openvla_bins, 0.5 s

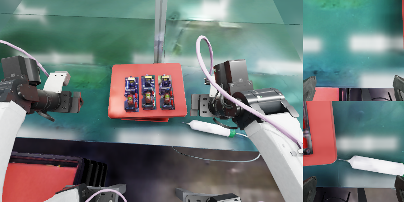R 192 18 527, 2 4 100, 100 5 -2, 89. L -300 4 552, 2 5 100, 100 4 -2, 89. Camera 696, 0 -44 -90

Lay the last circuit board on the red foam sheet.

done
